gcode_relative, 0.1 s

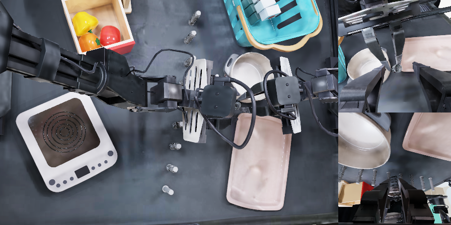R -38 -107 86, -7 62 -78, -99 -11 0, 15. L -48 -66 126, -4 -94 -34, -99 9 -13, 41. Camera -120 202 715, 10 -22 -97, -3 -97 22

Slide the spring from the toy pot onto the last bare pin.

T1 G91 G1 X-0.4 Y1.4 Z2.5 A0.0 B0.0 C0.0 S0.0
T2 G91 G1 X0.0 Y0.0 Z0.0 A0.0 B0.0 C0.0 S41.5
